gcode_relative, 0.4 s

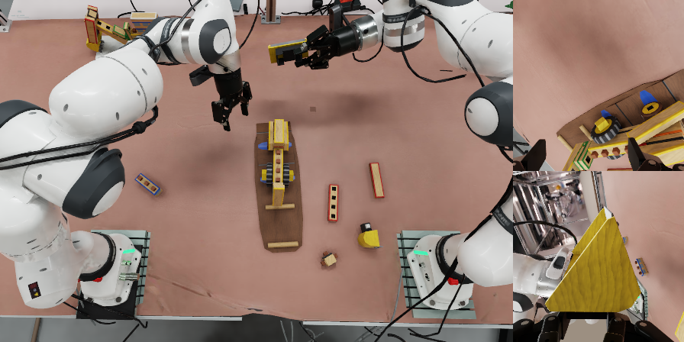R 550 -74 300, -32 94 -11, -20 -18 -96, 41. L 383 111 217, -48 -10 -87, 75 -57 -35, 88. Camera -49 27 1057, 31 3 -95, 0 -100 -3

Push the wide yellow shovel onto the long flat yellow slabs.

T1 G91 G1 X26.6 Y20.8 Z-24.4 A5.5 B-15.2 C0.3 S0.7
T2 G91 G1 X3.7 Y-25.2 Z-16.4 A-4.5 B-3.6 C-14.8 S88.6
